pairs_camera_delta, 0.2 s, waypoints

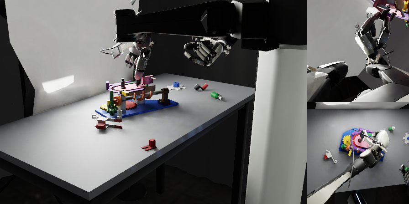R 145 -220 1526, -100 -8 -1, -4 66 -75, 30, tips -12 -100 80, -12 -44 85, -23 -74 14, -41 -74 7, -58 -73 -5. L -65 -108 1515, 0 97 23, 1 -23 97, 18, tips 14 -93 77, 13 -49 76, 18 -72 14, 35 -73 4, 53 -71 -3. Camera 492, 0 -95 -31

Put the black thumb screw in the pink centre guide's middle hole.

R: position x=+0 y=+0 z=+0 rotation rx=+0.0 ry=+0.0 rz=+0.0 grip=+6 thumb thumb_x=+0 thumb_y=+1 thumb_z=+0 index index_x=+0 index_y=+0 index_z=+0 | L: position x=+0 y=+0 z=+0 rotation rx=+0.2 ry=+0.0 rz=+0.0 grip=-18 thumb thumb_x=+0 thumb_y=-1 thumb_z=+0 index index_x=+0 index_y=+0 index_z=+0 ring ring_x=+0 ring_y=+0 ring_z=+0
